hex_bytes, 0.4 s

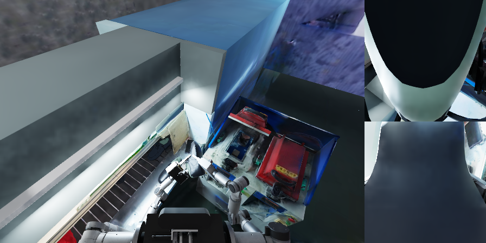R 100 922 503, -51 44 74, 53 84 -14, 84. L 70 943 515, 75 -36 55, 51 85 -14, 78. Camera 1267, 0 73 68, 100 0 0

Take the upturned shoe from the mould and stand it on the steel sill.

83F80978F80A8058040008047F6804800800800968
